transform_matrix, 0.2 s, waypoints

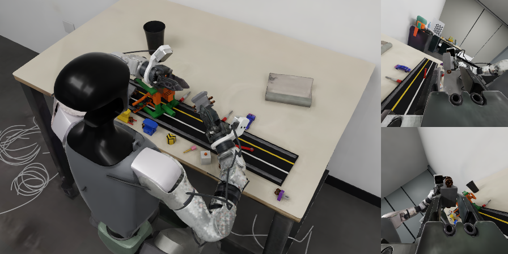R 289 -69 181, 43 80 41, 78 -10 -62, 28. L 305 15 210, 4 -100 -7, -88 -7 47, 37. Camera -354 -464 923, 56 39 -73, 57 -82 0
right matrix: 0.458 0.775 0.434 0.289 -0.592 -0.098 0.800 -0.069 0.663 -0.624 0.414 0.181; gripper: 0.028
left matrix: 0.478 -0.877 0.043 0.305 -0.042 -0.071 -0.997 0.015 0.877 0.475 -0.071 0.210; gripper: 0.037

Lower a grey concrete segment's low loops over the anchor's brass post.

right matrix: 0.445 0.796 0.411 0.286 -0.594 -0.081 0.800 -0.068 0.671 -0.600 0.437 0.187; gripper: 0.000
left matrix: 0.535 -0.845 0.006 0.305 0.012 0.001 -1.000 0.001 0.845 0.535 0.011 0.206
